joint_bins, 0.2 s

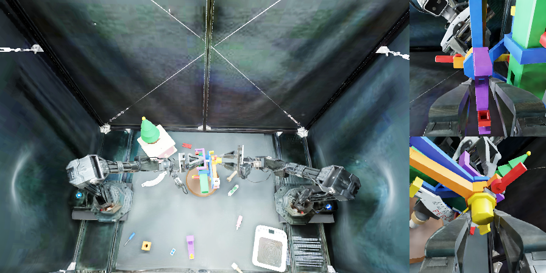R joints -38 -10 53 -49 -45 -11, 160 -72 227, 9 98 -16, 72 5 70, 25. L joints 27 2 46 26 -48 70, 158 13 227, 13 -99 -6, -6 6 -100, 17. Camera -217 19 1256, 44 -1 -90, 1 -100 2

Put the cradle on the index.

129 127 128 128 128 129 0 130 127 130 131 127 127 0
